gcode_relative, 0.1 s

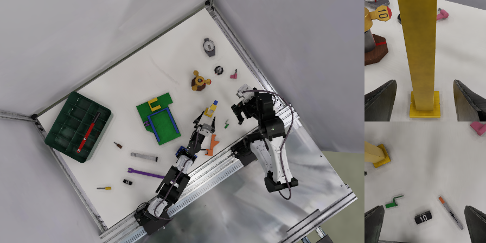R 190 -336 220, 67 6 -74, 10 -100 0, 85. L 238 -200 94, 49 -87 1, -87 -49 1, 57. Camera 205 -15 1425, 6 -4 -100, -56 -83 0

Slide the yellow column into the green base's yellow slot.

T2 G91 G1 X1.3 Y-3.4 Z-0.7 A-0.1 B-0.1 C-0.2 S56.8
